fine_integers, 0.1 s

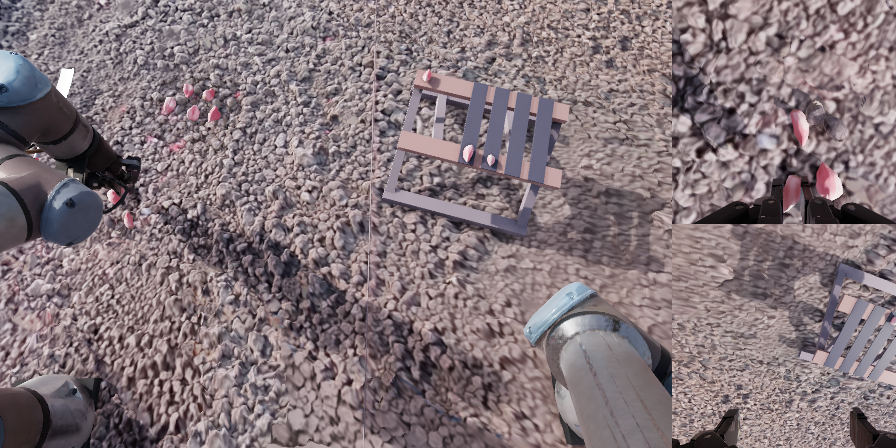R 380 -539 418, 47 2 -88, -2 100 1, 87. L 416 391 55, 0 0 -100, -12 99 0, 16. Camera 66 -5 764, 34 -2 -94, -3 -100 1
38015,-53879,41845,-173,26482,254,8746,41568,39133,5468,1817,-31324,-40,1574

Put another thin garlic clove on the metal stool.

38016,-53879,41846,-172,26482,254,8760,41226,37872,6518,1802,-31355,-4,8
